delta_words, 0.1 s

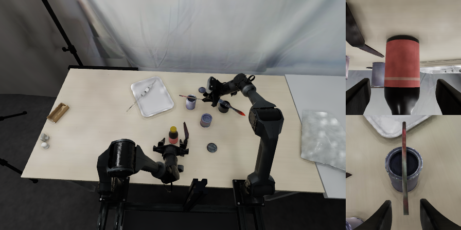R 176 823 608, -63 77 15, 22 -1 98, 30. L -4 860 362, 8 55 83, -99 0 10, 74. Camera 931, 0 86 52, 100 0 0

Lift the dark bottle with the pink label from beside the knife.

R right 0 tipaway 0 open 1 L right 3 down 13 away 17 tipaway 0 close 1
